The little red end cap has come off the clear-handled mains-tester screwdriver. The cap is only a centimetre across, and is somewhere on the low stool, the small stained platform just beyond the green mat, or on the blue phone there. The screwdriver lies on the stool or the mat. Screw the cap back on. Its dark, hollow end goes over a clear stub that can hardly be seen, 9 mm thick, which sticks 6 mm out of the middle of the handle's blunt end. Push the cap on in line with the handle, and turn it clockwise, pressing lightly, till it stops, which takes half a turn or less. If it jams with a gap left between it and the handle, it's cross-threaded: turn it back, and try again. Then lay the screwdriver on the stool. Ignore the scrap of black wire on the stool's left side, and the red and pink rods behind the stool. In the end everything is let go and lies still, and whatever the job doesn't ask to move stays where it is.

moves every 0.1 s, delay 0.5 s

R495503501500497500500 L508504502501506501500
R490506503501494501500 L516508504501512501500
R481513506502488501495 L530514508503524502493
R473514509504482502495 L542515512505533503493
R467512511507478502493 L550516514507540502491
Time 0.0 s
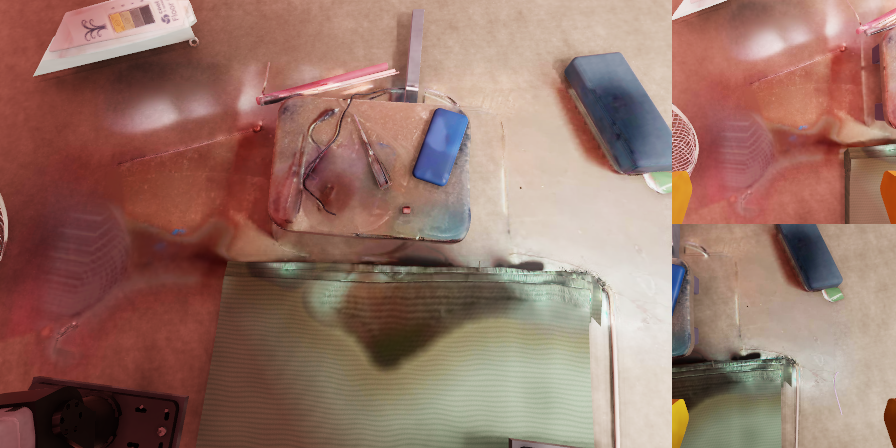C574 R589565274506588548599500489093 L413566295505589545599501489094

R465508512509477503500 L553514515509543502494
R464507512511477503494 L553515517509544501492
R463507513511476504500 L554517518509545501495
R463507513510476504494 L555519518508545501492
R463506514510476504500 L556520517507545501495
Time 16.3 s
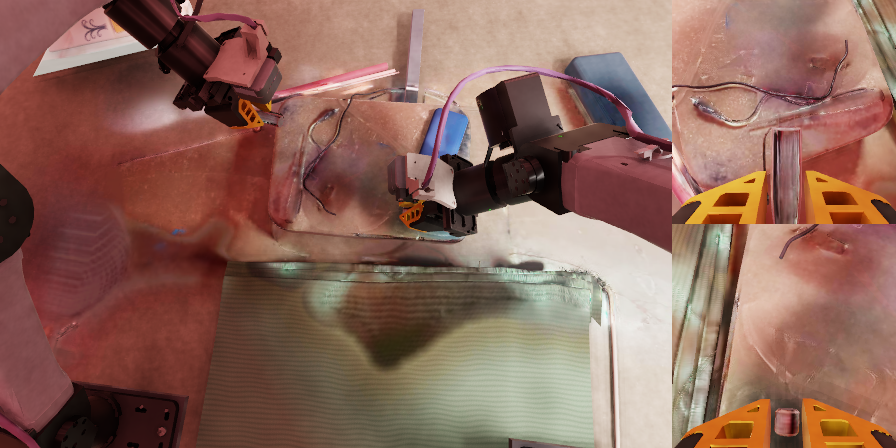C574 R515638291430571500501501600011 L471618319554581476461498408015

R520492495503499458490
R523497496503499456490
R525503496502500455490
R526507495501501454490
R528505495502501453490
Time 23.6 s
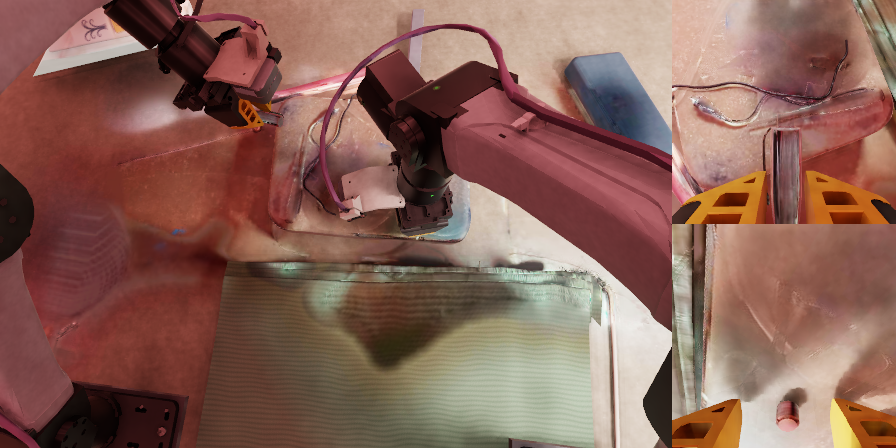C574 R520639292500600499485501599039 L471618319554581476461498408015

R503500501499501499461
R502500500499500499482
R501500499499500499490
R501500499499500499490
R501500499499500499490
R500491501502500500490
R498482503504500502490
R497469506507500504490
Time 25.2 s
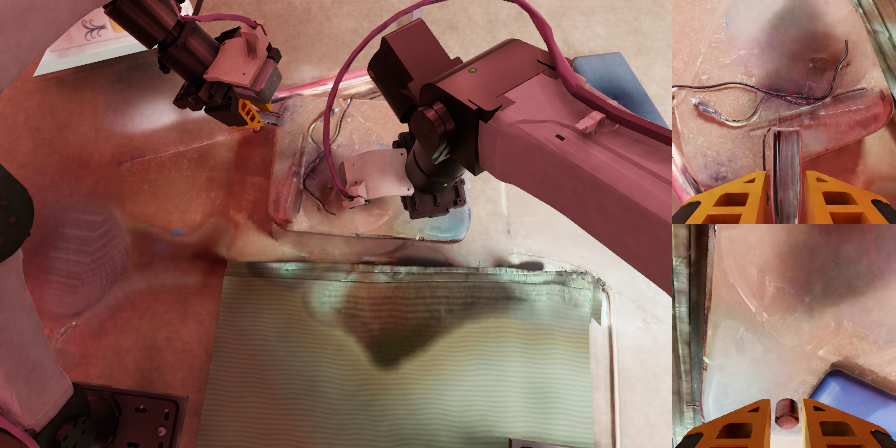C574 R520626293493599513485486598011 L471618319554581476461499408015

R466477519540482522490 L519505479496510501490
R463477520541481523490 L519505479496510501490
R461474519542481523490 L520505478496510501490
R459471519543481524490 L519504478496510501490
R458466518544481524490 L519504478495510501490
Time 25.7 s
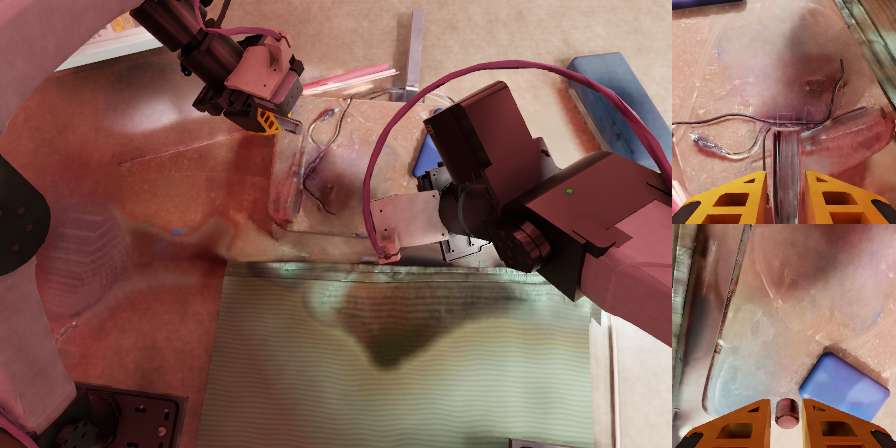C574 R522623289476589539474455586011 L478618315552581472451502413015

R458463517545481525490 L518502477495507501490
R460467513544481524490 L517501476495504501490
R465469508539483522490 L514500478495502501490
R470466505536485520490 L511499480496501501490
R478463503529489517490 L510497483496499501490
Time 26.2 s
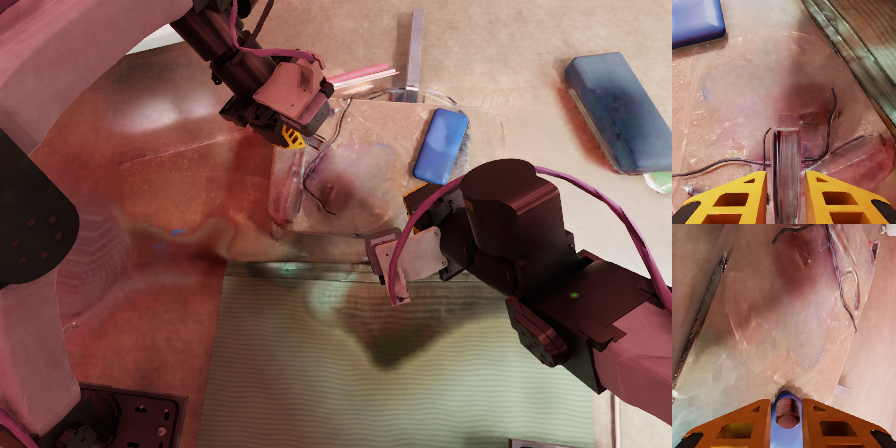C574 R514624291450562561473423557011 L486618310549581466441502419015

R485465500522492513490 L510496484497498500490
R490471498516495509490 L510493486
R493482497510496506490 L509492487
R495490496507497504490 L508488491
R496493496506498504490 L506486493
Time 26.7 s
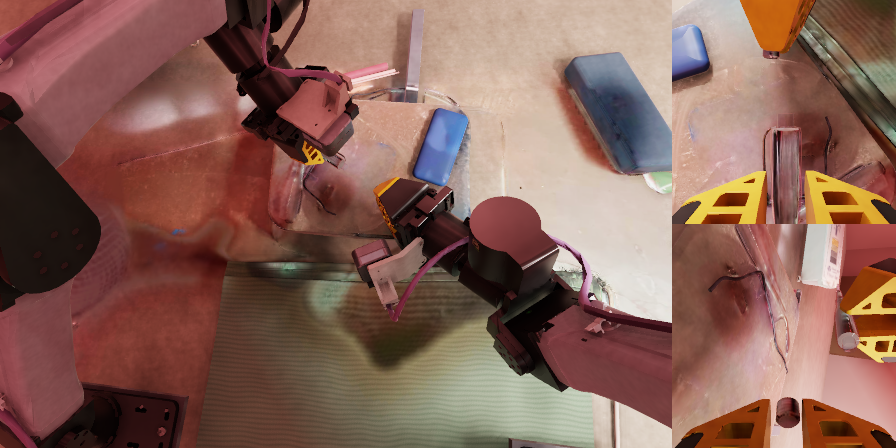C574 R505623295432531566481405525011 L491620305545580462436500423015

R497494497505498504490 L505485494
R497495498504499503490 L504485493
R497491499504499503490 L504485493
R498490500504500502490 L504485493
R499495500 L504486494
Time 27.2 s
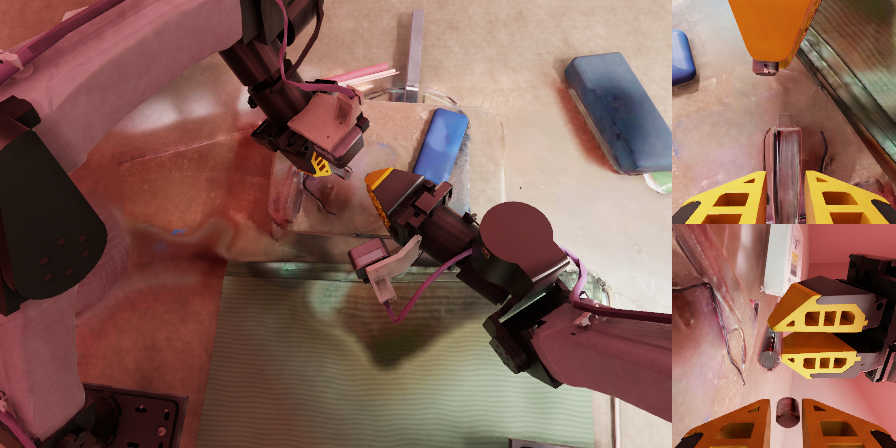C574 R503617295428520566486402514011 L493622303544580460436497423015

L504490496
L502497497
L501502499
R501502501 L500503499
R501502501 L500502500
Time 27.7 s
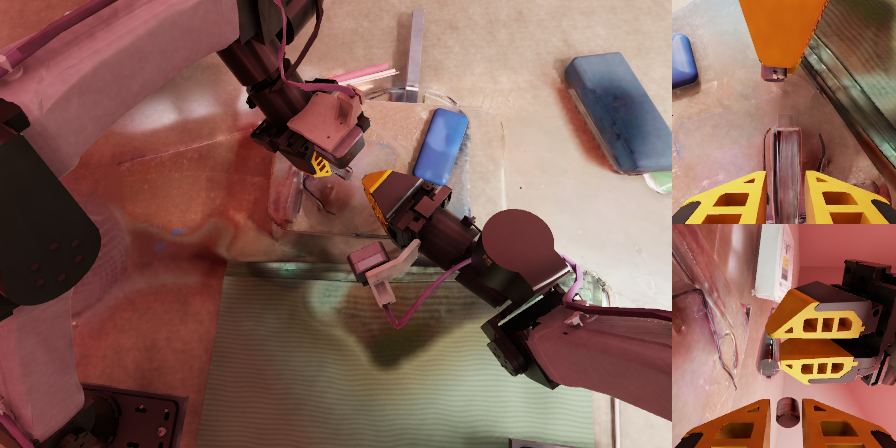C574 R502615295426516566488401510011 L494619302545581462437499422015

R501501501 L500502501
L500502501
L500502501
L500502501
L500502501
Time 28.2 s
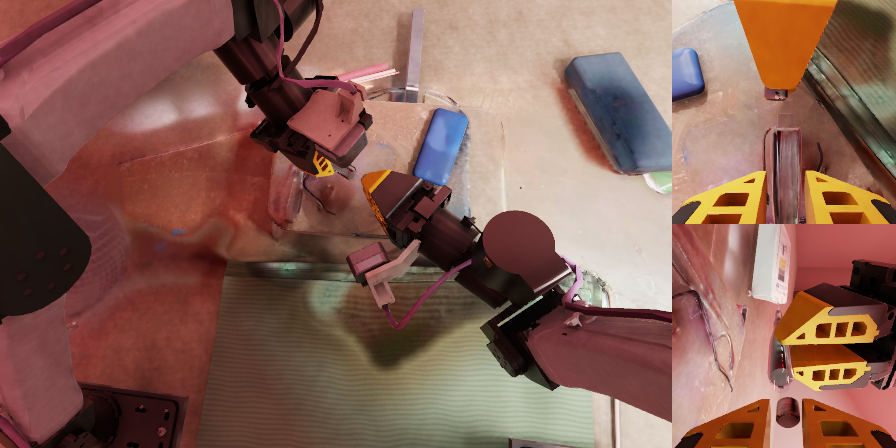C574 R502615295426516566488401510011 L494617301547580462438499422015

L500502501
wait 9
L499502500
L499503500
L499503499
L499502499
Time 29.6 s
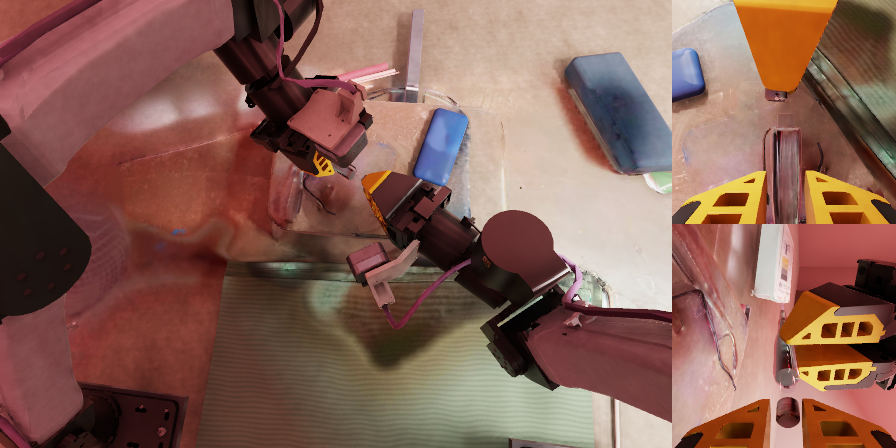C574 R502616295427517566487401511011 L494617301547580462438499422015

hold
hold
R498501499499499500490 L499501500
R497503497 L500500500
R497503497
R498502498
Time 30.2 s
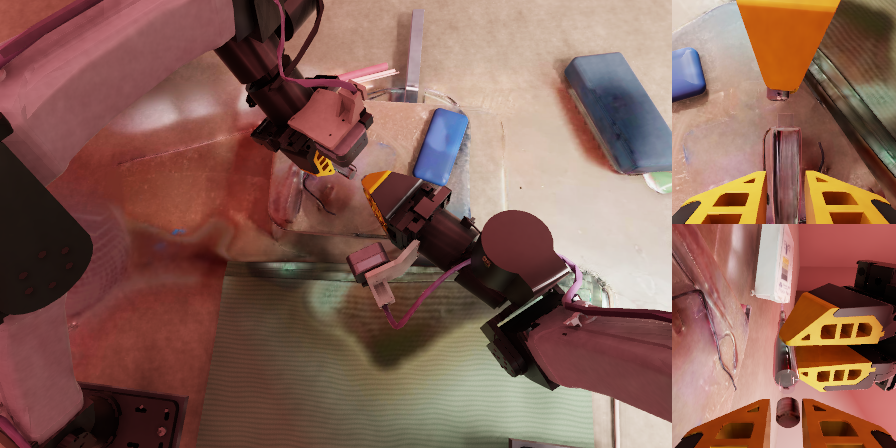C574 R502616295427517566487401511011 L495618301547580462438499422015

R500502500 L502500498
R501502500 L504499496500502500490
R500502500 L506499494
R500502500 L508499492500503500490
R500502500 L509499491500504500490
R500502500 L509499491500504500490
L509499490500504500490
L508500490500503500490
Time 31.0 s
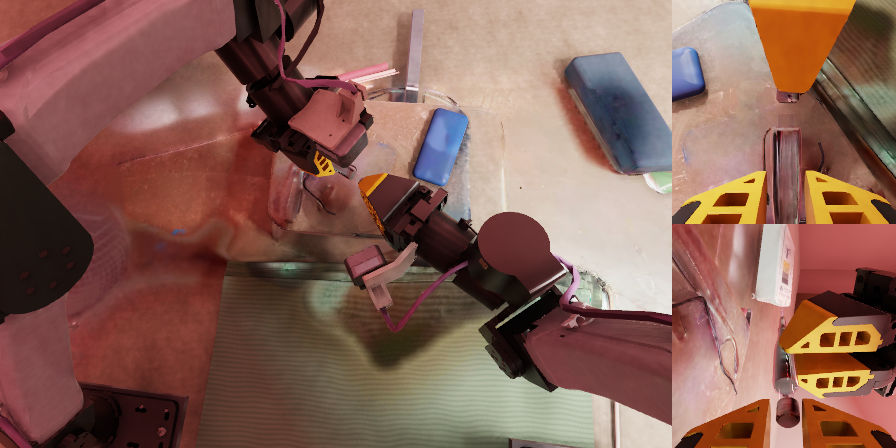C574 R501616294426517565487401511011 L495618301547580461437499422015

L508500489499503500490
L508500489499503500490
L508500489499503500490
L508500489499503500490
L508500489499503500490
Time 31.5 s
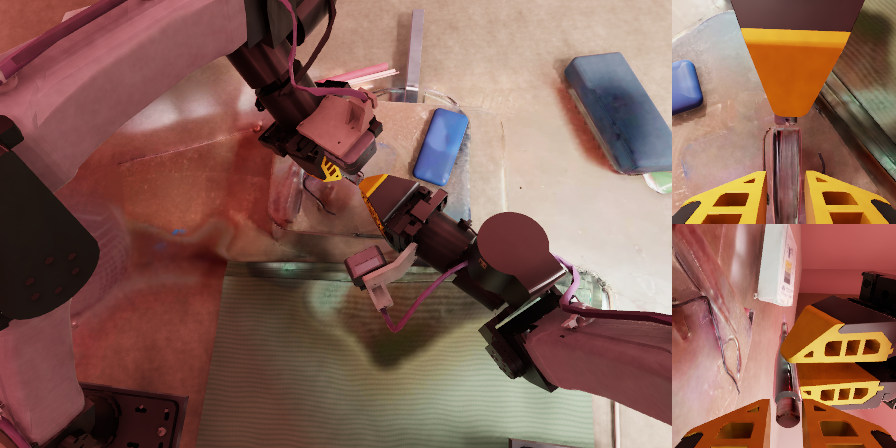C574 R501617294426518565487402512011 L497618299546580461436499424015

L507499490499503499490
R499497501 L507498490498502499490
R499497502 L507498491497502498490
R499497502 L507498491497502498490
R499497502487503512490 L506498491497502498490
R499496502473506524490 L506497491497502498490
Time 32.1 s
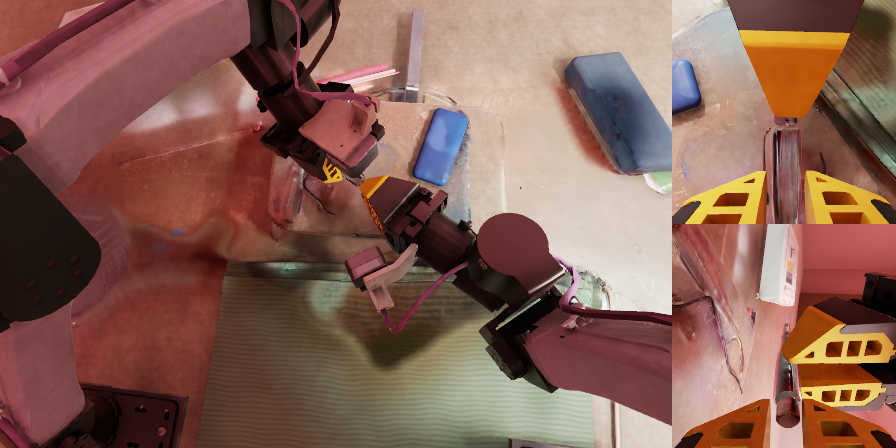C574 R501617293426518565486402512011 L497618299544581462435499424015

R499496502462508534490 L506497491497502498490
R499496502455509539490 L506497491497501498490
R499496502452510542490 L506497491497501498490
R499496502451510543490 L506496492497501498490
R500496502450511544490 L505496492497501497490
R500496502450511544490 L505496493497501497490
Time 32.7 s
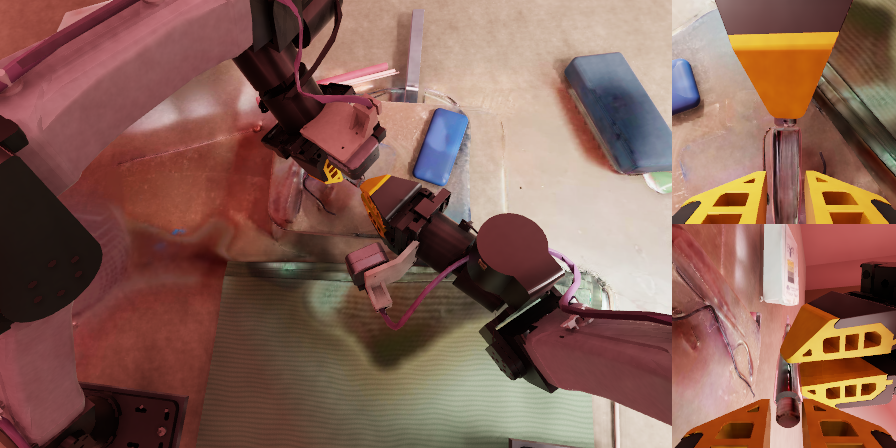C574 R501618293426518565503405530011 L497619299543582462434499425015

R500496502449511544490 L505496493497500497490
R499497502449510544490 L505495493497500497490
R499497502449510544490 L505495493497500497490
R499497501449510544490 L505495493497500497490
R499497501449510545490 L505495494497500497490
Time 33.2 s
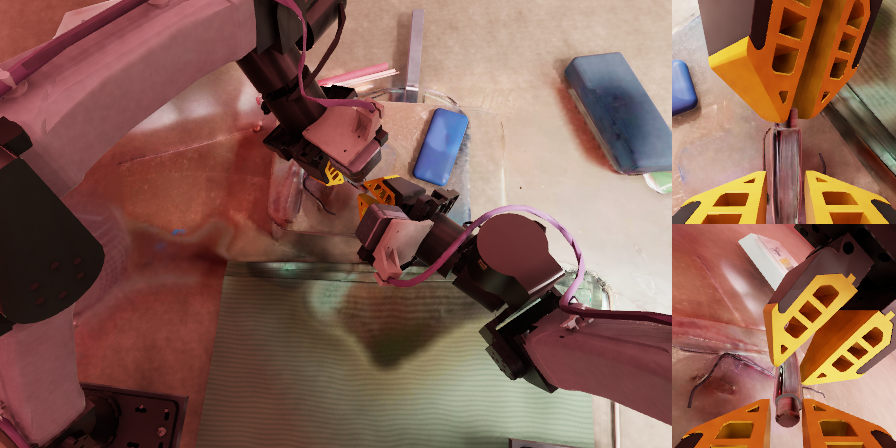C574 R501618293427518565550449570011 L497619299542582462434499425015

R499497501448510545490 L505495494497500497490
R500500500500500500490 L506495495498501496490
R500500500500500500490 L507495496499501495490
R500500500504499497490 L507495497499501495490
L507495497498500496490
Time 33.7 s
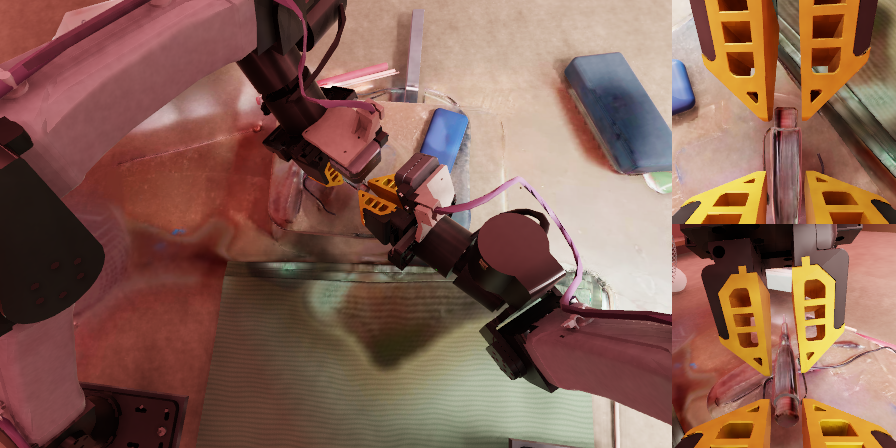C574 R501617293427518565568523570011 L497619298541582461434498425015

L507495497498500496490
R500500500493502506490 L503497499498500495490
R500500500485503513490 L499500501498500495490
R500500500487503511490 L499500501498500496490
R500500501490502509490 L499500501499500496490
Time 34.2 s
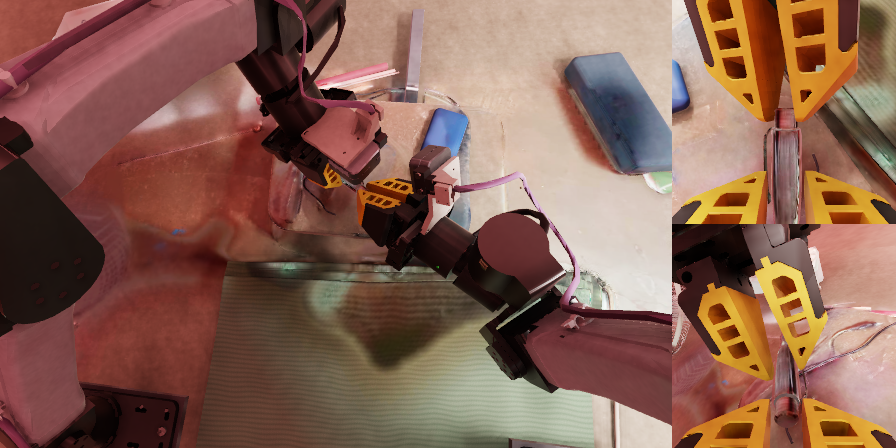C574 R501617293426518565566538565011 L497619298541582460434497425015

R501499502493502507526 L500499503499501495490
R501499502494502505526 L500499503500501495490
R501499502496502504520 L499499504500500496490
R501499502 L492503509
R501499502 L489505511503498502490
R501499502 L491505509503499503490
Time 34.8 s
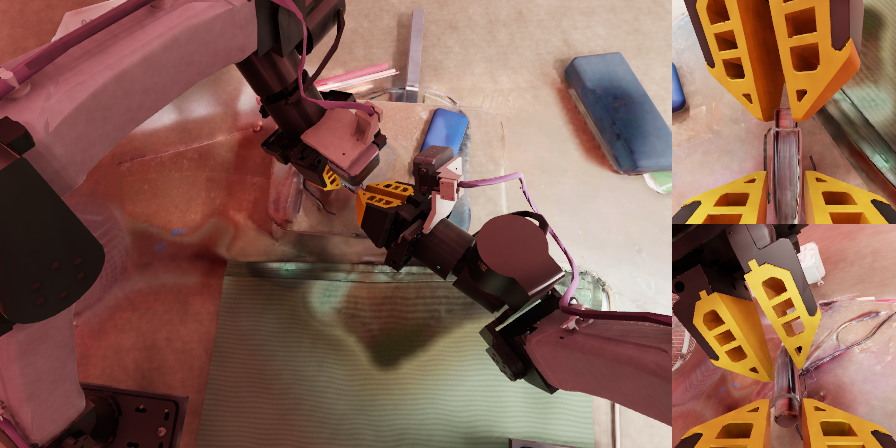C574 R501618292426518565564549559016 L497619297542581459433496425015

R509497494 L491504510503499503490
R517495487 L493503510503499502490
R527488479 L500505508504497503490
R534476478 L508507505505495503490
R535466478504498501500 L515509502506493503490
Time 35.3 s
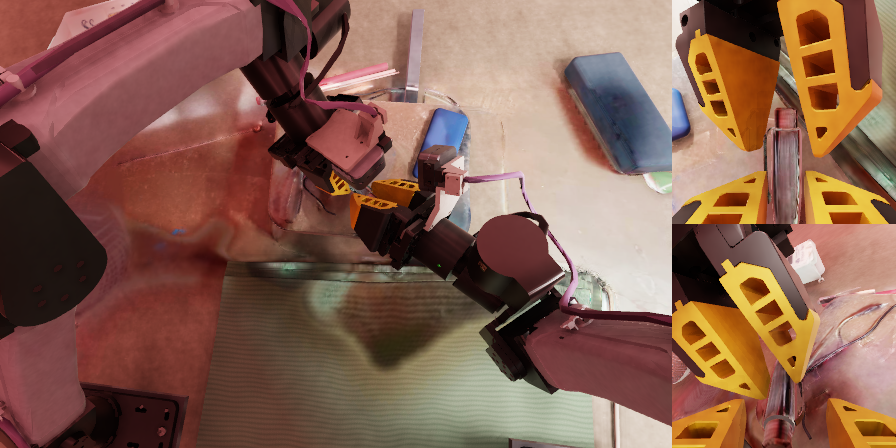C574 R501617292426518565563554556035 L499618295545577456432498427015

R522478482502496499500 L513506500504493503490
R521489479499495497500 L522501499507492502490
R523495477496495495500 L529498500509490502490
R531492474495495495500 L534499499510487502490
R521493479497495496500 L528491501510489500490
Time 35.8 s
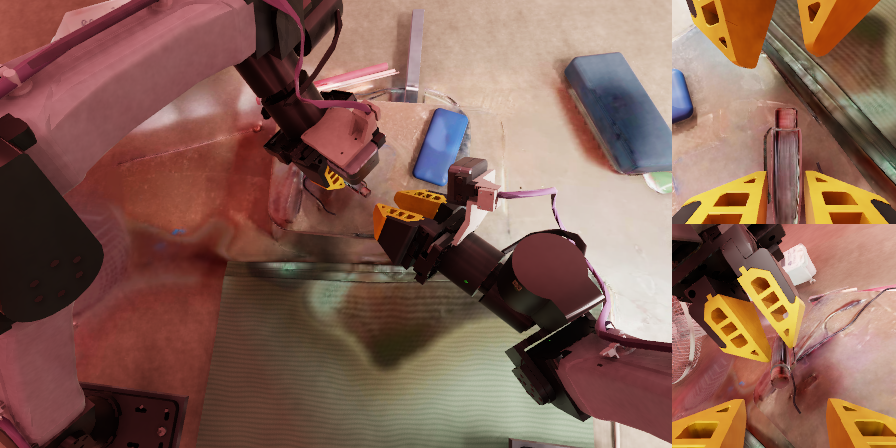C574 R511611288429515569564554555035 L498622298544580460435498424015

R519497477495494495500 L528488504511488500490
R521505475492494494500 L528488507512487500490
R528498473492494495500 L530492506512486500490
R520501477494494496500 L526490504510490499490
R514506477492493496500 L519495503507493500490
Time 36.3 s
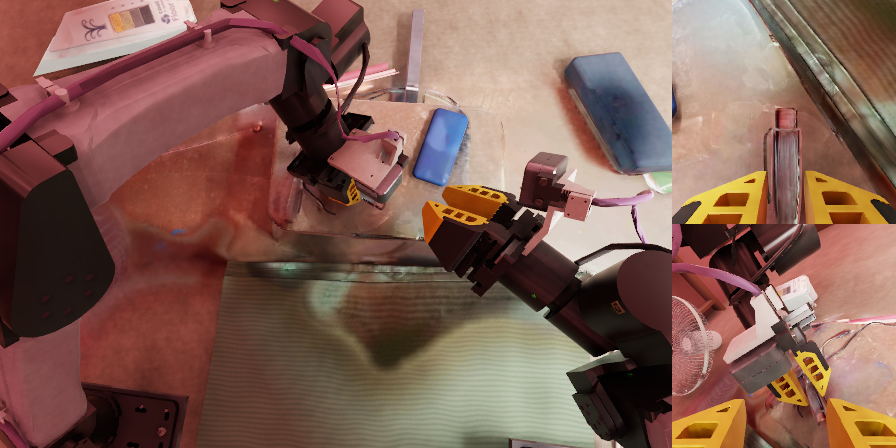C574 R522598284430509571564552557035 L504631295541584466441496419015

R513506478491492496500 L513500505504494500490
R510503481494493497500 L509504504502496501490
R503499486497494497500 L507508502501497501490
R495502488497493498500 L506510500500497502490
R494502491498494498500 L506511500499498502490
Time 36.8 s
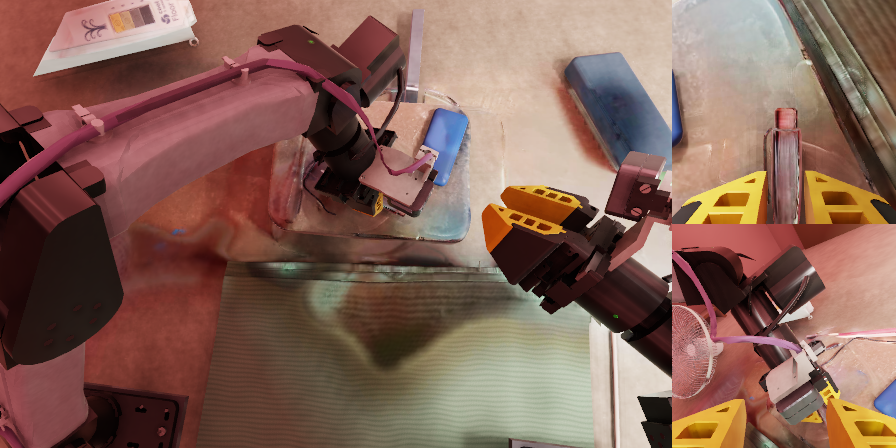C574 R531593279430511570564552556035 L510634295540588476449499414015

R495499492500495498500 L506509499
R495497493501495498500 L507506500
R496497494501496499500 L507503500501498500522
R497497496501497499500 L507503500501498500522
R498499497 L507503500501498500518
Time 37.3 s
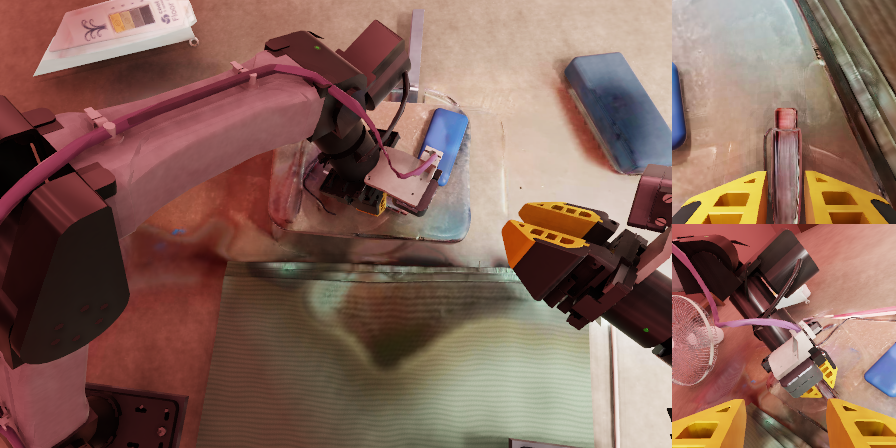C574 R536594276429516569564555553035 L510637295539589476451498413015

R499500499 L507503500
L506503500
L506503499
L506493500502499499500
L506482502504500497500
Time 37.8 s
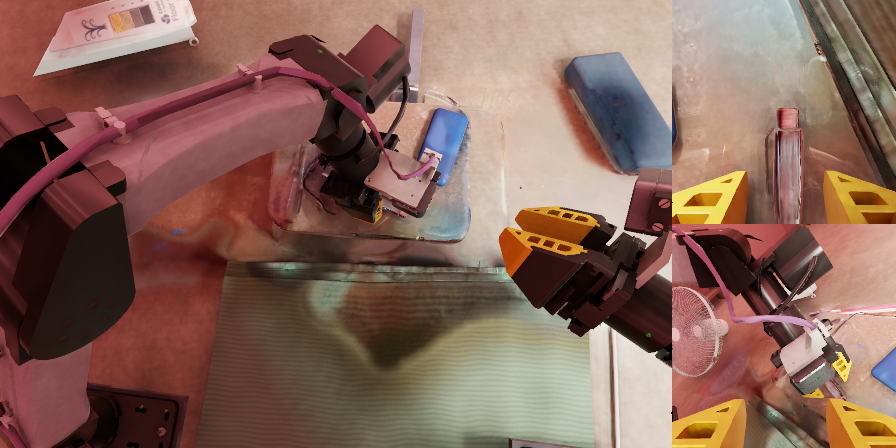C574 R534593275427517566563554556035 L510638295539589476452498413035

L506469504506500495500
L505459507508500493500
L506453507509500492500
L507447507510500490500
L506447506509500491500
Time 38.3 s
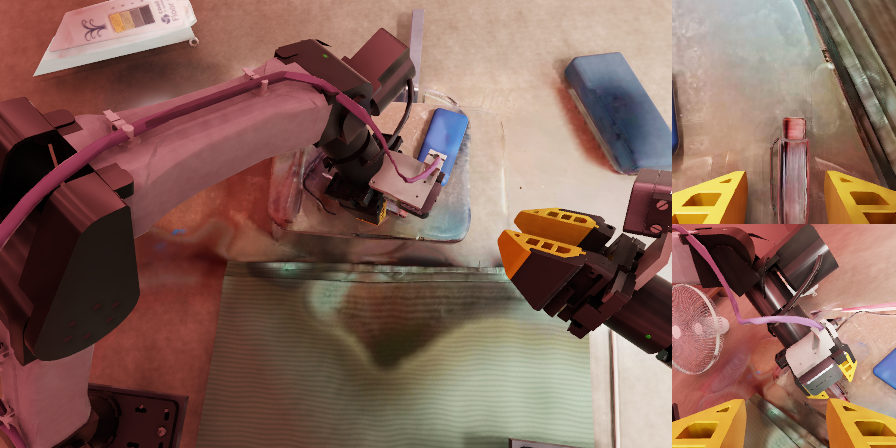C574 R534593274426517565563554557035 L512638295539589477453498412035

L505453505508500492500
L503460503507501493500
L503463503506501493500
L503464503506501494500
L503463503506501493500
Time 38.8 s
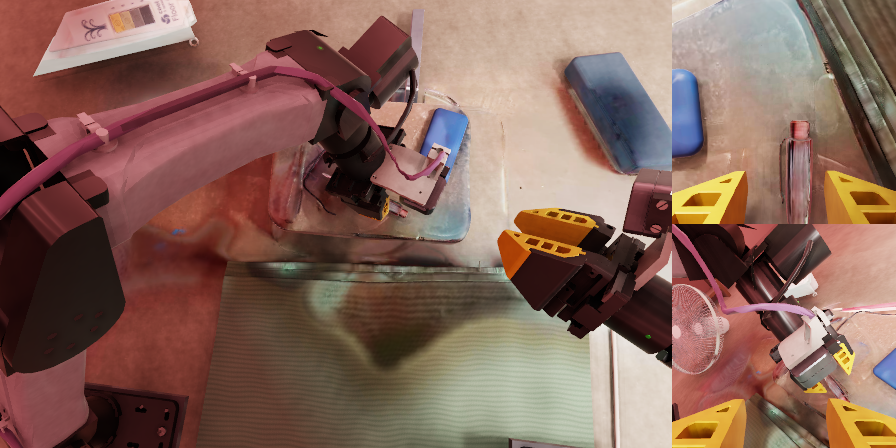C574 R534593274426517565563554557035 L513631296543589481453504412035

L503461503507501493500
L503459503507501493500
L503460503507501493500
L502464502506501494500
L502468502506501494500
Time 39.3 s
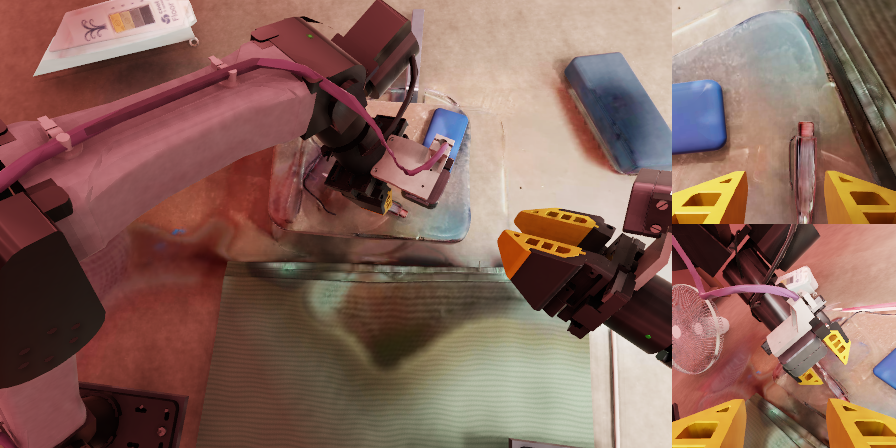C574 R534593274426517565563554557035 L513628297544588483454506412035

L502469502505501494500
L502470502505501495500
L501470501505501495500
L502472502505501495500
L502479502504501496500
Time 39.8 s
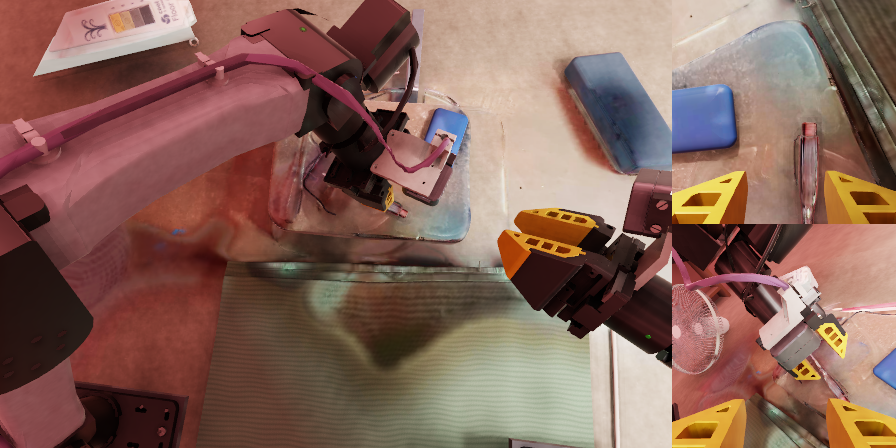C574 R534593274426517565563554557035 L514625297546588485454509412035

L501490501
hold
L500503500
L500503500
L500503500
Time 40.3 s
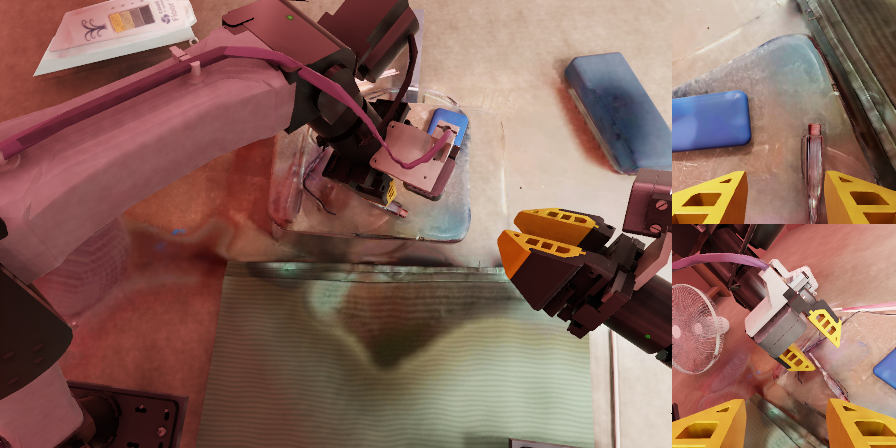C574 R534593274426517565563554557035 L514617297550586489454515412035

L500503500
L500502500
L500502500
L500502500
L501502500
L500503500
